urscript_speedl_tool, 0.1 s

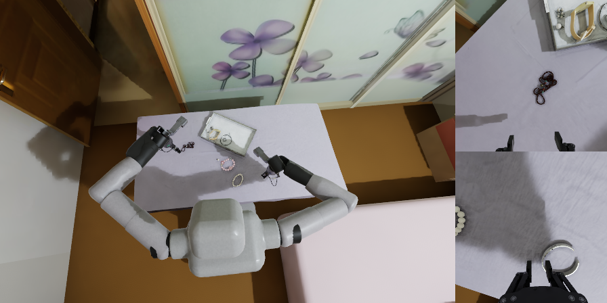R 220 1250 279, 0 100 0, 86 0 51, 22. L -322 1168 424, -3 99 15, 81 11 -57, 69. Camera 1285, -1 95 32, 100 1 0

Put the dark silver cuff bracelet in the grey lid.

speedl(in_tool([-0.005, 0.000, 0.002, 0.00, 0.00, 0.00]), a=5) # right
rq_move(174) # right
speedl(in_tool([-0.007, 0.015, 0.008, -0.07, 0.01, -0.02]), a=5) # left
rq_move(1) # left
